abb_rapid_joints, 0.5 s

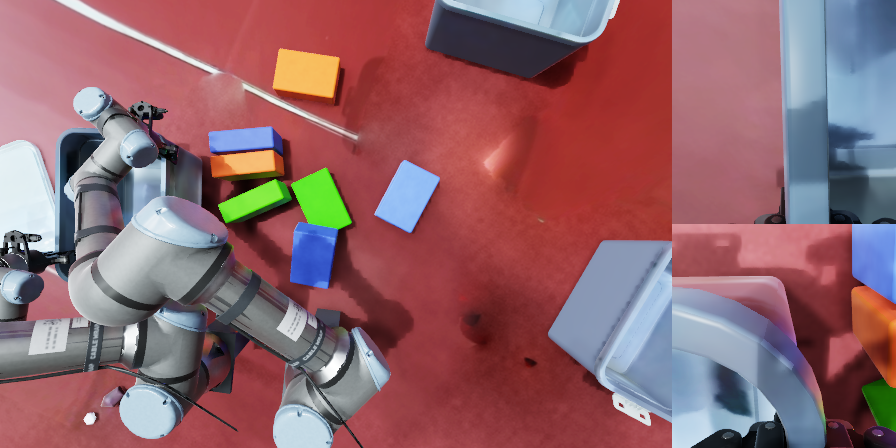R joints -38 -157 -60 -62 100 47, 531 399 230, -24 -2 -97, 7 -100 0, 17. L joints -3 -139 -109 -22 85 82, 192 712 227, 9 1 -100, 7 -100 0, 16. Camera 428 -198 1190, -4 5 -100, 11 -99 -6
T_ROB_R: MoveAbsJ [-37.8,-157.1,-60.2,-62.3,100.5,46.9], vmax, fine, tool0;
T_ROB_R: g_MoveTo 16.6;
T_ROB_L: MoveAbsJ [-3.5,-138.8,-108.6,-21.7,84.8,82.0], vmax, fine, tool0;
T_ROB_L: g_MoveTo 15.9;

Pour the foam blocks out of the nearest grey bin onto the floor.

T_ROB_R: MoveAbsJ [-37.8,-157.1,-59.5,-63.1,100.4,47.0], vmax, fine, tool0;
T_ROB_R: g_MoveTo 48.2;
T_ROB_L: MoveAbsJ [-3.5,-138.6,-108.5,-22.0,85.0,81.9], vmax, fine, tool0;
T_ROB_L: g_MoveTo 48.4;
